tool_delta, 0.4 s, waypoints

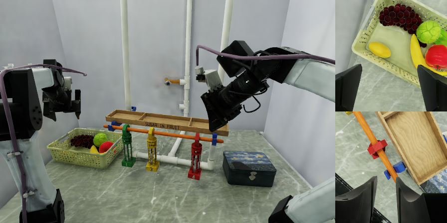R 144 232 512, -40 71 58, 71 -16 69, 25. L -426 289 719, -21 68 70, 96 1 28, 82. Camera 520, 0 35 94, 100 0 0

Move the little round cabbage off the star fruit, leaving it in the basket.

R396572465484490540501 L500500500500500500501
